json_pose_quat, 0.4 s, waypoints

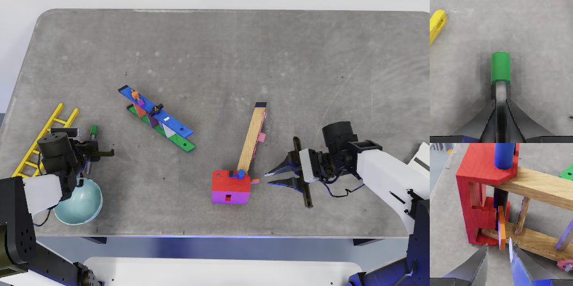R 261 -117 88, -6 85 -52, 100 9 3, 17. L 381 366 17, 73 2 -68, 2 -100 -1, 7. Camera 13 15 839, 41 1 -91, 2 -100 0
{"right": {"position": [0.261, -0.117, 0.088], "rotation": [0.352, -0.582, -0.650, -0.339], "gripper": 0.017}, "left": {"position": [0.381, 0.366, 0.017], "rotation": [0.006, -0.916, -0.007, -0.401], "gripper": 0.007}}

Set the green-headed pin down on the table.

{"right": {"position": [0.272, -0.099, 0.128], "rotation": [0.216, -0.468, -0.778, -0.360], "gripper": 0.024}, "left": {"position": [0.379, 0.339, 0.090], "rotation": [-0.032, -0.900, 0.023, -0.433], "gripper": 0.000}}
